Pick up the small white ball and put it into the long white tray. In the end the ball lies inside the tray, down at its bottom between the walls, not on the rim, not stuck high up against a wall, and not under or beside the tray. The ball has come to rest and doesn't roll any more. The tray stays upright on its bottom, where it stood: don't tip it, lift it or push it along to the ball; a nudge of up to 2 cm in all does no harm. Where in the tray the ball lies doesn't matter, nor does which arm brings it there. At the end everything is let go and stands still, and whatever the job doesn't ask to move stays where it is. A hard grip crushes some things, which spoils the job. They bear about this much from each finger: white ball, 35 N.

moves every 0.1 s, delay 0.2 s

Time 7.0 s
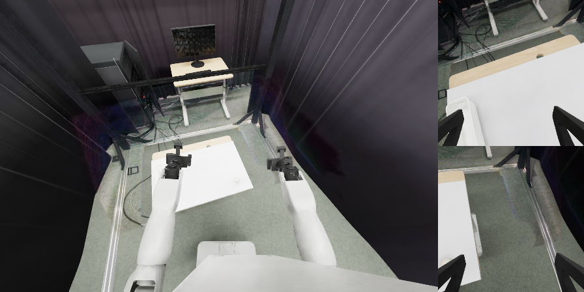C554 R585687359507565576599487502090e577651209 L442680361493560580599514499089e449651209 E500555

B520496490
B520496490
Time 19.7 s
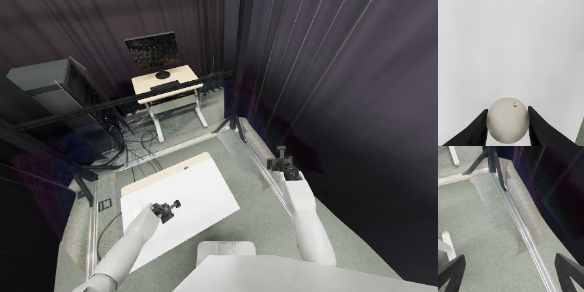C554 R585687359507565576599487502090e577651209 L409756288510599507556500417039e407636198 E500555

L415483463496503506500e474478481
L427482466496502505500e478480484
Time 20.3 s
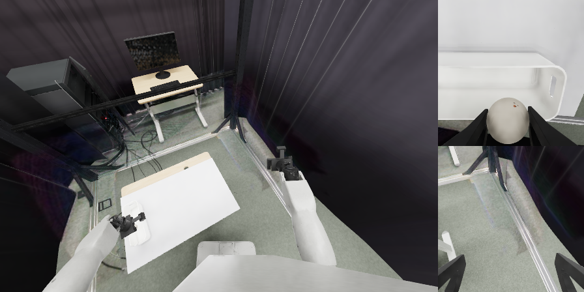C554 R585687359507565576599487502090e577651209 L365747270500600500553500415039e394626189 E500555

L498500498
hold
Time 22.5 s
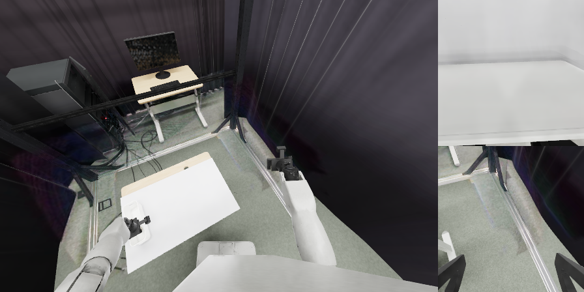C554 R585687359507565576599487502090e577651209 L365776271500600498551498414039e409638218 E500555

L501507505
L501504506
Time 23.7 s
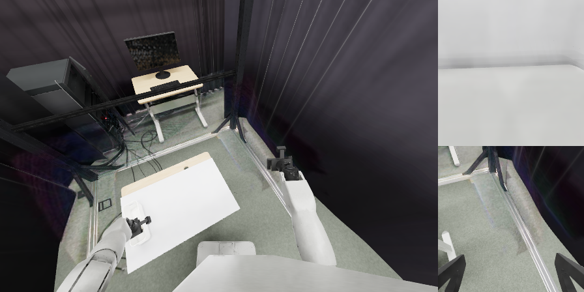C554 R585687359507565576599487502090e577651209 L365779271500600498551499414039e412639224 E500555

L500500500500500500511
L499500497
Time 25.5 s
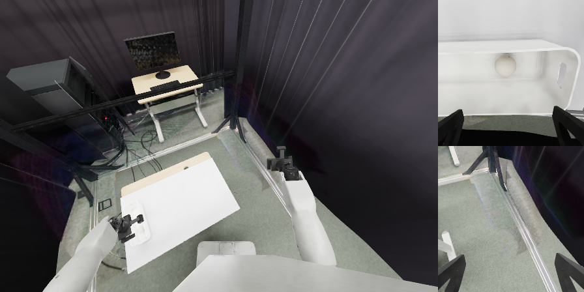C554 R585687359507565576599487502090e577651209 L366748271500600501550501413089e394626191 E500555

L500499498
hold
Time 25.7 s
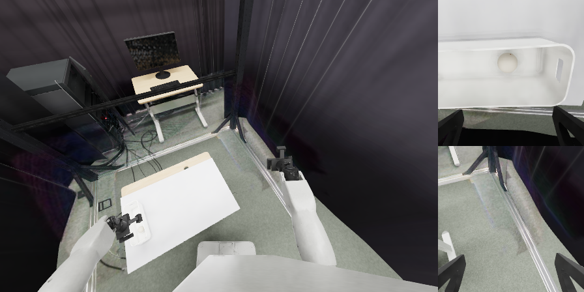C554 R585687359507565576599487502090e577651209 L364747270499600500549501413089e393625190 E500555

hold
hold
hold
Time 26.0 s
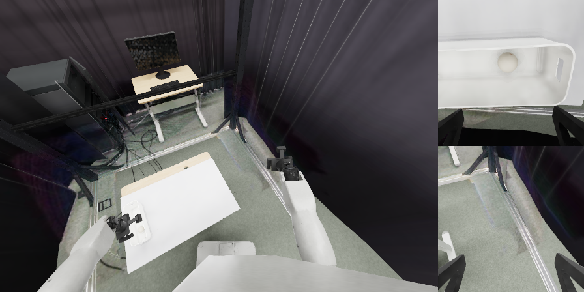C554 R585687359507565576599487502090e577651209 L364747270499600500549501413089e393625190 E500555

hold
hold
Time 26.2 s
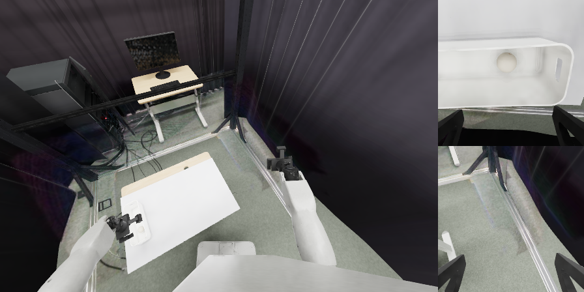C554 R585687359507565576599487502090e577651209 L364747270499600500549500413089e393625190 E500555

hold
hold
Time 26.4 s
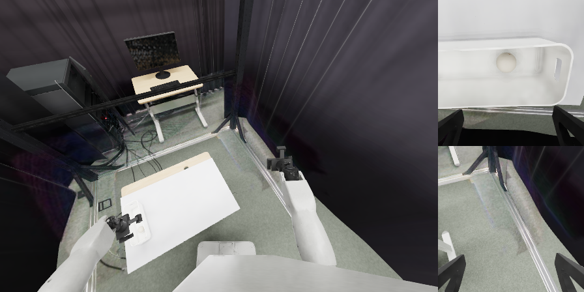C554 R585687359507565576599487502090e577651209 L364747270499600500550500413089e393625190 E500555

hold
hold
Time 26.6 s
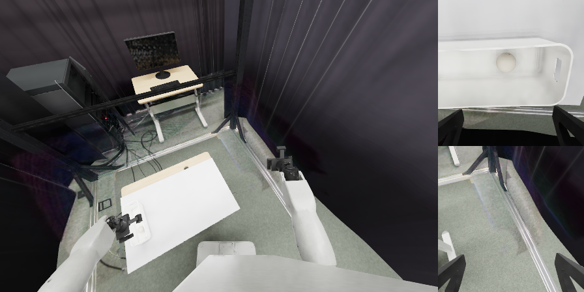C554 R585687359507565576599487502090e577651209 L364747270499600500550500413089e393625190 E500555

hold
hold
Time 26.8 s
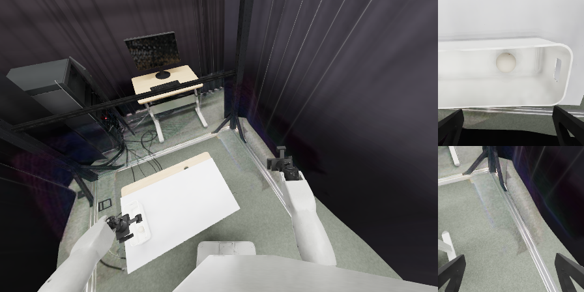C554 R585687359507565576599487502090e577651209 L364747270499600500550500413089e393625190 E500555

done
